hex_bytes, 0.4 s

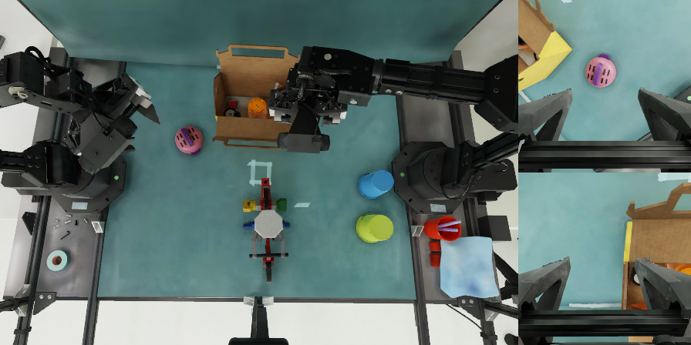R 108 594 253, 15 99 -1, -98 15 11, 65. L -229 510 190, 30 95 -1, -71 22 -67, 66. Camera 784, 0 98 21, 100 0 0

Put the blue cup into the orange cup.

8F16208DF80A7B37CE00A800800800800800800000
